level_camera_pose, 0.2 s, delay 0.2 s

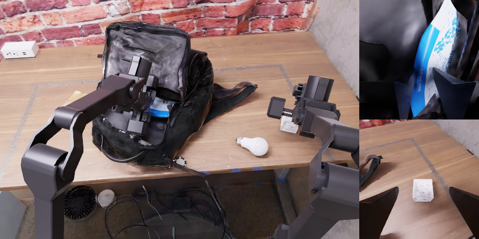R 355 625 564, 24 65 72, 95 1 -32, 86. L -114 644 600, 14 85 51, 21 -53 82, 27. Camera 739, -2 76 65, 100 2 0
R589656391524565572595501468086 L471661400514585551521447582027

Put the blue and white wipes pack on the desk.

R589655392524564573595501468086 L468659395505588548510452587020
